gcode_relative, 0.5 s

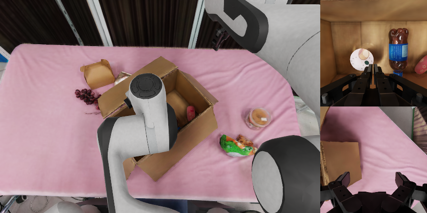R 638 -244 279, 0 0 -100, 65 -76 0, 85. L 360 6 150, 2 -2 -100, 63 -78 3, 4. Camera 161 -19 855, 36 0 -93, 2 -100 1

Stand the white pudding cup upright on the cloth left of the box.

T2 G91 G1 X-7.8 Y9.8 Z-14.1 A0.6 B0.6 C0.5 S70.4
